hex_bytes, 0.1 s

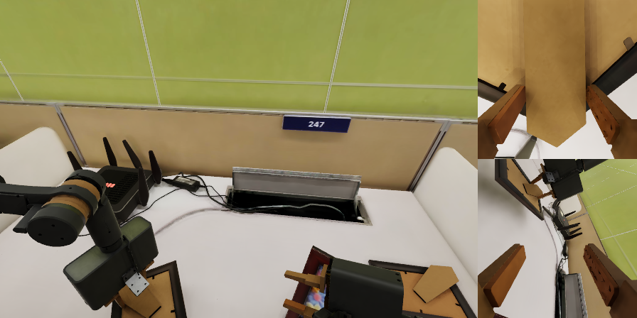R 85 404 190, -88 21 43, 3 -88 48, 45. L -231 498 236, -1 100 -6, -55 -5 -84, 47. Base. Camera 597, -1 57 82, 100 1 0

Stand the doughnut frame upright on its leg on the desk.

8AC7898B47E07CE6C461A8546F67707F68288A7845800800800
